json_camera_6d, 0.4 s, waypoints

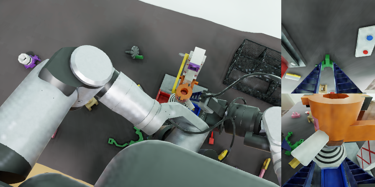R 121 39 870, -84 -20 51, 39 -87 29, 63. L 20 153 860, -23 19 95, -47 84 -28, 29. Camera 892, 0 -33 -95
{"right": {"position": [0.121, 0.039, 0.870], "rotation": [-0.385, -0.443, -0.810, 0.385, -0.874, 0.295], "gripper": 0.063}, "left": {"position": [0.020, 0.153, 0.860], "rotation": [0.854, 0.511, 0.103, -0.468, 0.838, -0.280], "gripper": 0.029}}

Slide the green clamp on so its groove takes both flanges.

{"right": {"position": [0.121, 0.039, 0.870], "rotation": [-0.384, -0.443, -0.810, 0.385, -0.874, 0.296], "gripper": 0.053}, "left": {"position": [0.016, 0.156, 0.874], "rotation": [0.853, 0.511, 0.104, -0.468, 0.838, -0.281], "gripper": 0.028}}
